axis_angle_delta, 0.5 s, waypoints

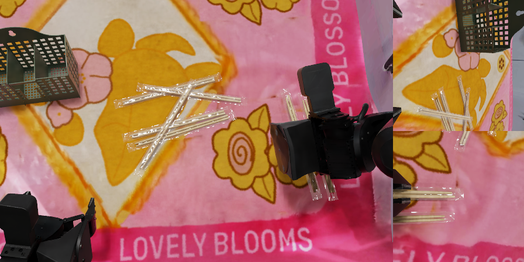R 478 -209 38, 40 8 -91, 21 -98 0, 10. L 354 229 93, 78 -13 -61, -13 -99 3, 105. Camera 206 -1 952, 29 -1 -96, -3 -100 0

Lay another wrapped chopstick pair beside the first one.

right position: -0.1 -0.9 -0.9; rotation: 0.01 0.47 -0.88 1.2; gripper: 0.0
